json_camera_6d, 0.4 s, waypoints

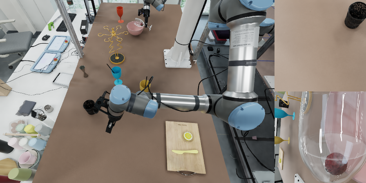R 100 -739 1587, -3 100 -3, -5 3 100, 10. L -137 173 781, -24 54 81, 28 -76 59, 87. Camera 1021, 1 -56 -83
{"right": {"position": [0.100, -0.739, 1.587], "rotation": [-0.998, -0.035, -0.053, -0.054, 0.025, 0.998], "gripper": 0.010}, "left": {"position": [-0.137, 0.173, 0.781], "rotation": [-0.930, -0.367, -0.032, 0.280, -0.760, 0.587], "gripper": 0.087}}

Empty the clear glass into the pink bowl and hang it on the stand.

{"right": {"position": [0.090, -0.745, 1.585], "rotation": [-0.954, 0.179, 0.240, 0.263, 0.113, 0.958], "gripper": 0.000}, "left": {"position": [-0.137, 0.173, 0.781], "rotation": [-0.930, -0.367, -0.032, 0.280, -0.760, 0.587], "gripper": 0.087}}
